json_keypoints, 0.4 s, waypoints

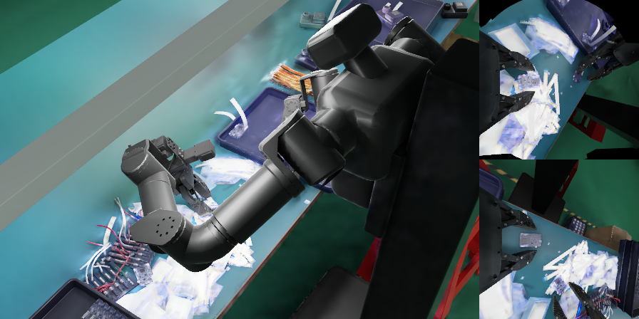R 202 37 35, -19 47 -86, 92 39 1, 56. L 315 191 34, -35 -36 -86, -72 70 -1, 57. Camera -427 951 1253, 45 -55 -70, -77 -64 0
{"right": {"points": [224.5, -19.8, 138.1, 166.5, 21.9, 34.4, 237.0, 51.5, 35.0]}, "left": {"points": [356.8, 234.5, 137.9, 287.8, 217.3, 33.9, 343.0, 164.0, 34.3]}}

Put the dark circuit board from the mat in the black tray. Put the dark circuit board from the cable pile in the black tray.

{"right": {"points": [221.3, -22.2, 118.2, 163.3, 19.4, 14.6, 233.6, 48.0, 14.6]}, "left": {"points": [353.3, 236.1, 120.4, 285.7, 217.5, 15.9, 341.6, 166.5, 16.2]}}
